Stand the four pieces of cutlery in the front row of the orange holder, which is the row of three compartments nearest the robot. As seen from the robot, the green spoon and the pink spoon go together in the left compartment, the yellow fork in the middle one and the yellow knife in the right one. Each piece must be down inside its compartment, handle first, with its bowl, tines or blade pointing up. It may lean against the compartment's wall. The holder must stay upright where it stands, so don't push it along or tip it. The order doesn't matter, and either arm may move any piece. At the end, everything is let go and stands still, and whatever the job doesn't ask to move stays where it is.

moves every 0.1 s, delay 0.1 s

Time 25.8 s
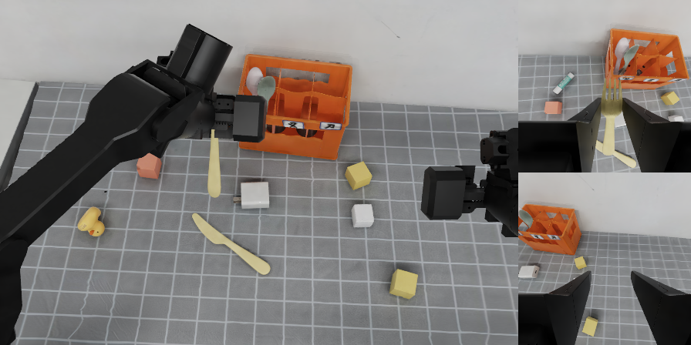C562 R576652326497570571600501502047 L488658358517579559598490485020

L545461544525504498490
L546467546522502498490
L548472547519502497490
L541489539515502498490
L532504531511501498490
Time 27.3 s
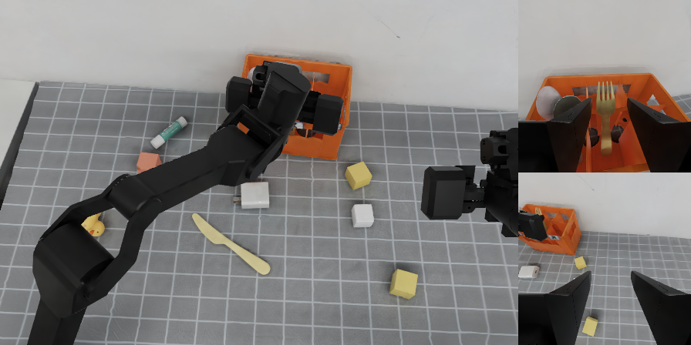C562 R576652326497570571600501502047 L519676383526543586596495474043

hold
hold
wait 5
L497494487500501500500
L493486475500502500500
L487481459498503499500
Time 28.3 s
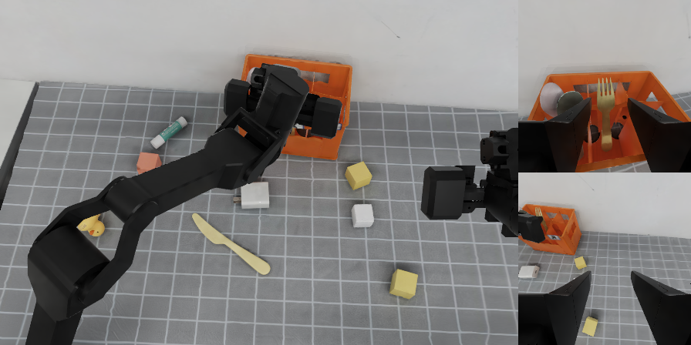C562 R576652326497570571600501502047 L518675380527544586596495473042

L483480449495504498500
L474496446484499495500
L469513448473494493500
L464530454464486492500
L463540460460481492500
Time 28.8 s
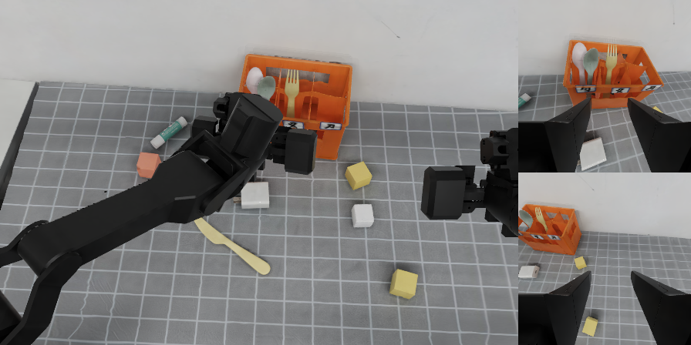C562 R576652326497570571600501502047 L506673356527563572596482479042

L463543463460475494500
L465542463461472495500
L465541464462467498500
L466540465463465500500
L473530473471471501500
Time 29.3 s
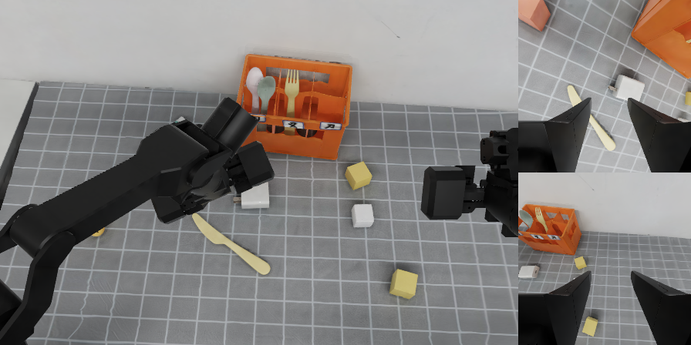C562 R576652326497570571600501502047 L486693338508597524589482542042

L480523479479477502500
L491511490490488501500
L498503497497496501500
hold
hold
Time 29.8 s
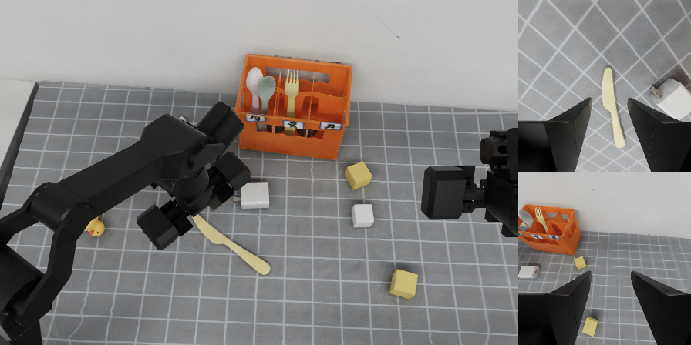C562 R576652326497570571600501502047 L479701331501600501575498566042

hold
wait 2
L500512501500498500500
L500523502500497500500
L501526500
L500524500
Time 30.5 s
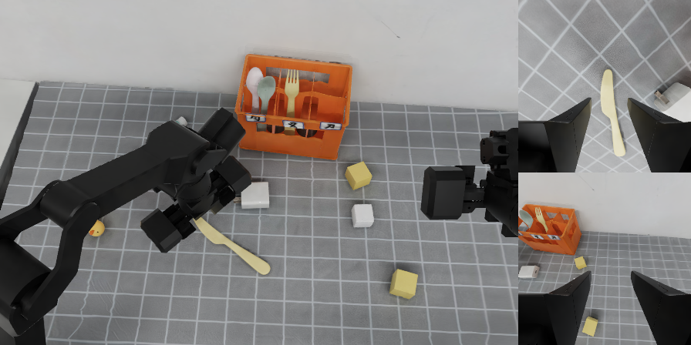C562 R576652326497570571600501502047 L479706331501600501574498568042

L501517499
L501511500
L500505500500499500460
L500503500500499500460
L500502500500500500474
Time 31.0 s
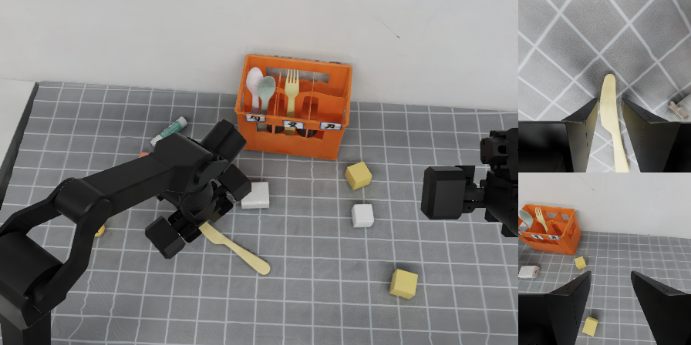C562 R576652326497570571600501502047 L479712331501600501573498568021

L500501500500500500485
L499497500500500500485
L500493499500500500485
L500482500
L501473500
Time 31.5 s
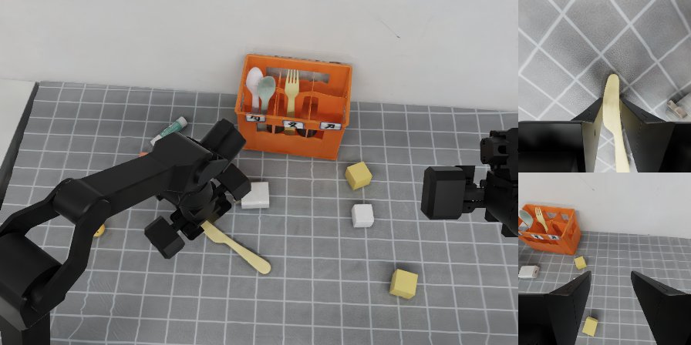C562 R576652326497570571600501502047 L479711331501600501573499568016

L500482500
L500494500
hold
hold
hold
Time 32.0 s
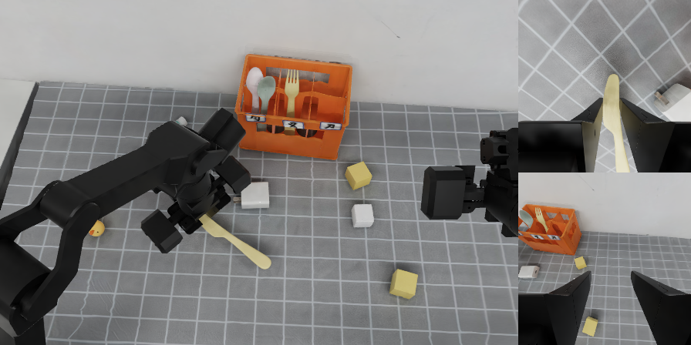C562 R576652326497570571600501502047 L479705331501600501573498568016

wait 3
L502483501505506498490
L504466503510512497490
L514448515519523497490
L522440524526530497490
L530438531531533498490
L533441534533532500490
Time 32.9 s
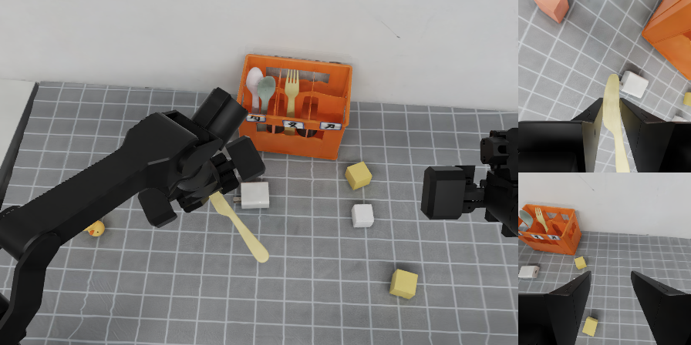C562 R576652326497570571600501502047 L486684338512595527591478536016

L534444536534528502490
L536445536535526504490
L537448539534522506490
L539450540533519506490
L542456542531515507490
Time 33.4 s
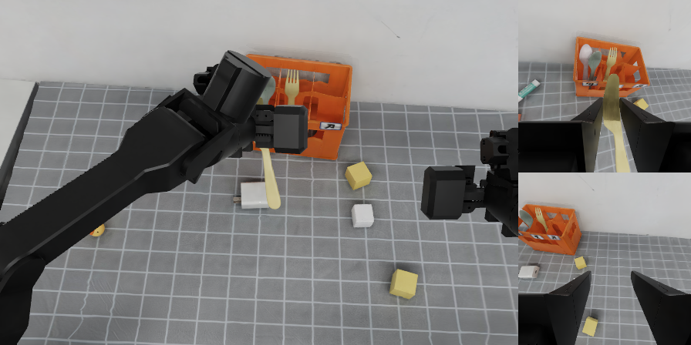C562 R576652326497570571600501502047 L506657355532568566595479477016

L543459544530512507490
L545466546527508507490
L547470547525507506490
L540486540519504505490
L532501533515502504490
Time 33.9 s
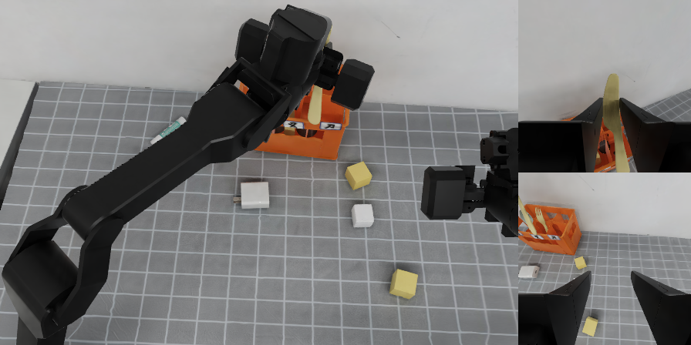C562 R576652326497570571600501502047 L529641377541535585589505455016

L518532516508501503490
L508556503503501501490
L503567496
L501564495
L500545496500501500490
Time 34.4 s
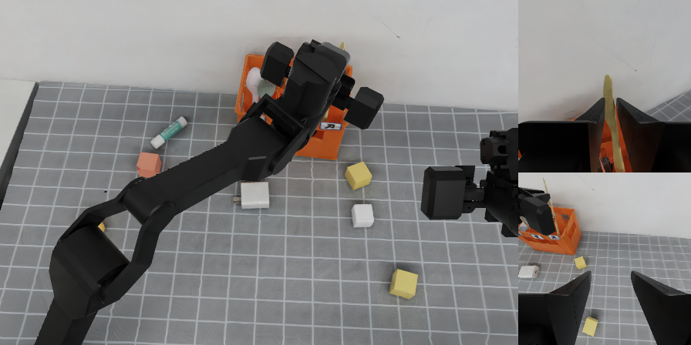C562 R576652326497570571600501502047 L536659382542527587588512454011

L499530497
L500517498500500500538
L500515498499500501538
L500513499498500502530
L499512499498500503508
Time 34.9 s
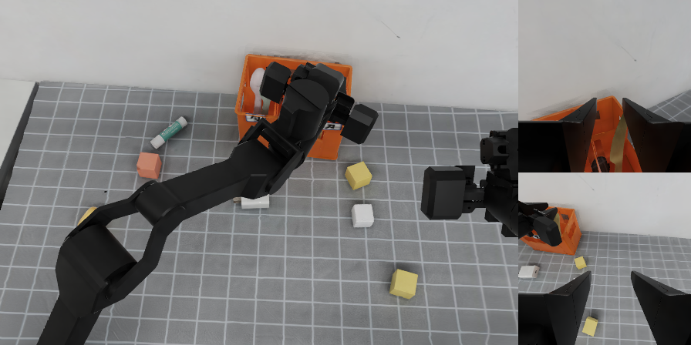C562 R576652326497570571600501502047 L536667381543522588588510454036

L499512499498500503500
L498513500497500502500
L498512500497500502500
L499512499498500502500
L499512499
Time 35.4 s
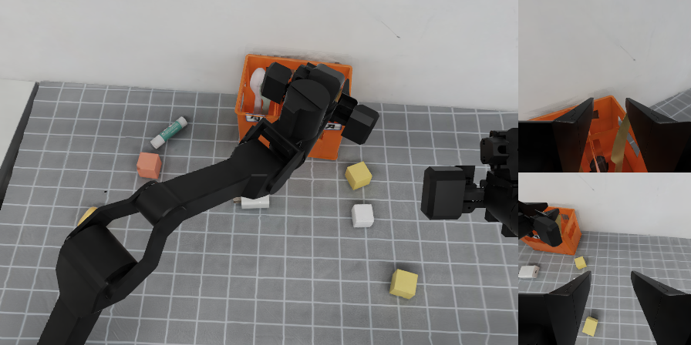C562 R576652326497570571600501502047 L536667381543522587588509454037

L499513499498500502500
L499513499498500503500
L498512500498500502500
L498512500498500502500
L498512499498500502500
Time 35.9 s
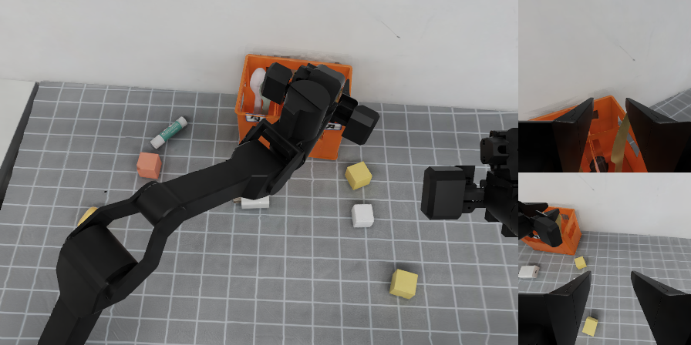C562 R576652326497570571600501502047 L536667381543522587588510454037

L498513500497500503500
L499513499497500503500
L499512499498500502500
L499512499
L493506486496501504500
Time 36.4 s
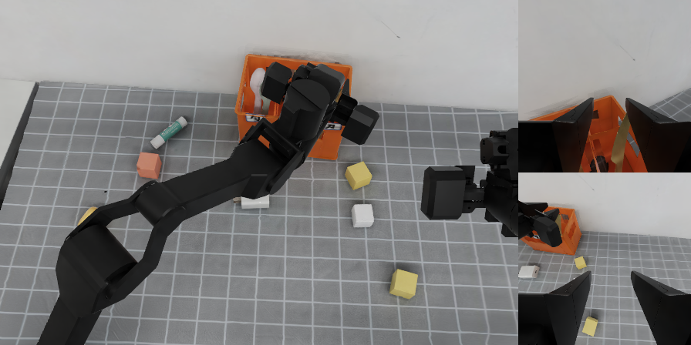C562 R576652326497570571600501502047 L536667381543522587588510454037

L487499473494501505500
L480490456493503507519
L475483447492504508519
L477483454494503507508
L483482464496502504500
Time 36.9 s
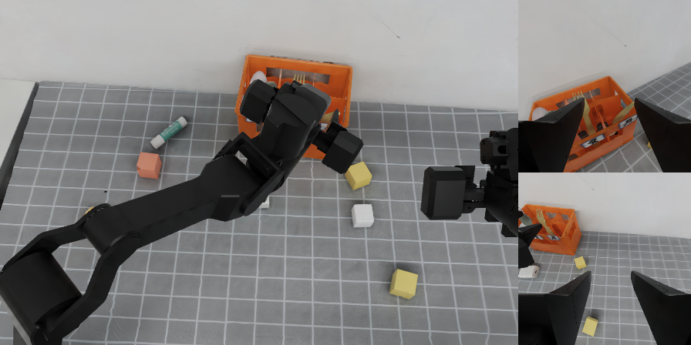C562 R576652326497570571600501502047 L527664364543536583585515449057

L492491481498502502500
L497498494
hold
hold
hold
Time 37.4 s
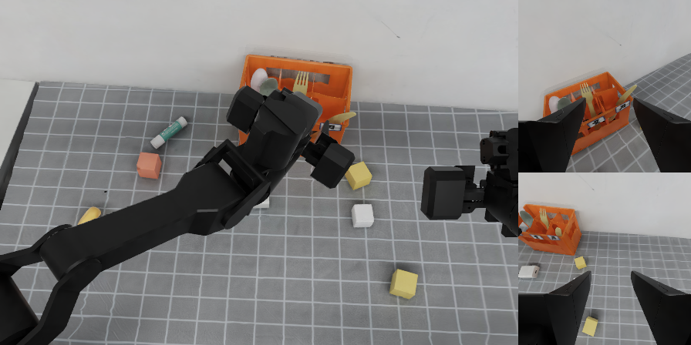C562 R576652326497570571600501502047 L524660357544539581584516447056

hold
hold
hold
hold
hold
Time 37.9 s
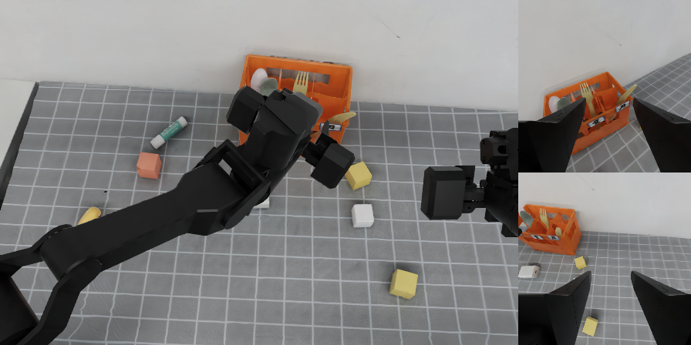C562 R576652326497570571600501502047 L524660357544539581584516447056

hold
hold
hold
hold
hold
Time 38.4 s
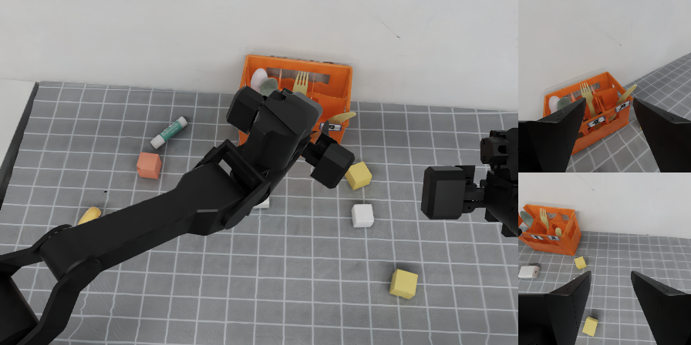C562 R576652326497570571600501502047 L524660357544539581584516447056

done
